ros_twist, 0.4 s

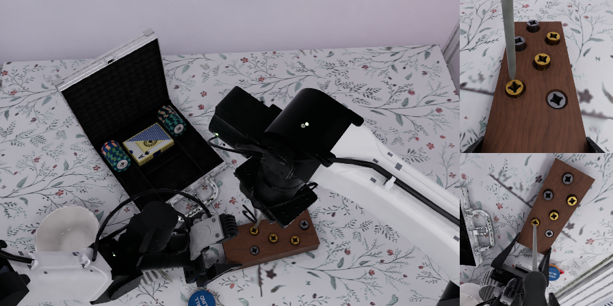R 270 -66 205, 8 10 -99, -77 -62 -13, 23. L 258 -8 36, 18 -85 -49, -98 -21 0, 72. Camera 17 -18 811, 50 1 -87, -3 -100 -2

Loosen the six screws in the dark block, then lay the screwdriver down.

right_twist: {linear: {x: 0.000, y: 0.001, z: -0.002}, angular: {x: 0.00, y: -0.01, z: 0.01}}
right_gripper: {position: 0.000}
left_twist: {linear: {x: 0.000, y: 0.000, z: 0.000}, angular: {x: 0.00, y: 0.00, z: 0.00}}
left_gripper: {position: 0.031}
